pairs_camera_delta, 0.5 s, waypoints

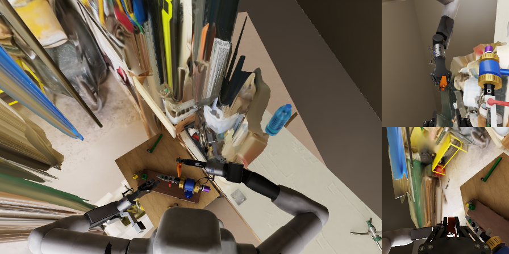R -49 150 998, -87 -9 48, 45 21 87, 14. L -168 256 1019, 79 -60 -12, 36 29 89, 38. Camera 1202, 1 -47 -88

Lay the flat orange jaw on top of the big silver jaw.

R: position x=-27 y=+15 z=+8 rotation rx=-3.0 ry=-3.0 rz=-0.2 grip=-14 | L: position x=+0 y=+0 z=+0 grip=+1
